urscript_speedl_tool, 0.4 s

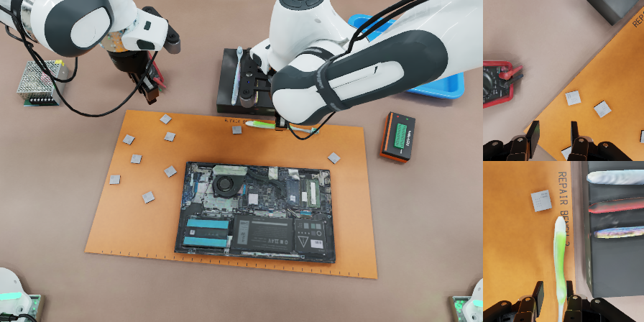R 98 665 431, 2 100 1, 11 -1 99, 30. L -230 609 473, -1 100 0, 62 0 -79, 40. Camera 709, 0 90 43, 100 0 0

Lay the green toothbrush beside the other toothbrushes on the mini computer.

speedl(in_tool([-0.001, 0.001, 0.000, 0.00, 0.00, 0.00]), a=5) # right
rq_move(171) # right
speedl(in_tool([0.000, 0.000, 0.000, 0.00, 0.00, 0.00]), a=5) # left
rq_move(139) # left
